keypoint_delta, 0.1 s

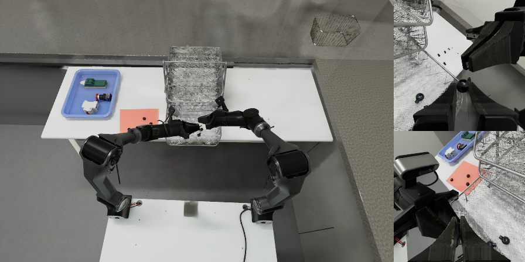R 20 782 483, -86 44 26, 47 48 74, 2. L 0 816 466, 93 26 27, 37 -55 -75, 14. Camera 978, 0 88 48, 100 0 0

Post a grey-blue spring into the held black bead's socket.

R498496501496490503491486496 L501490502498490509510476488
